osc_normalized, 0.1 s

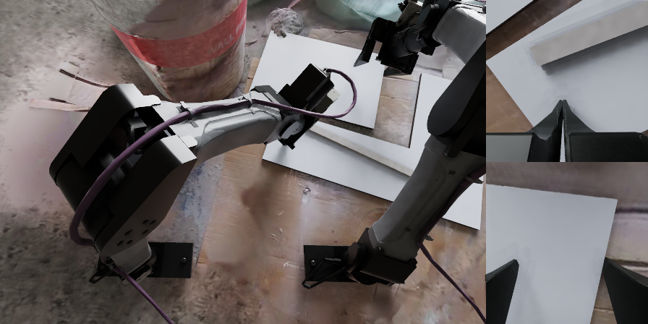R 518 -343 27, 50 9 -86, -18 -96 -21, 87. L 305 -101 27, 35 -36 -86, -74 -67 -2, 0. Camera 55 1 591, 30 3 -95, 2 -100 -2

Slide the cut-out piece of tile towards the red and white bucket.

[-0.002, 0.039, -0.004, 0.014, 0.003, 0.004, -1.00, 0.002, 0.000, 0.000, 0.000, 0.000, 0.000, 1.00]
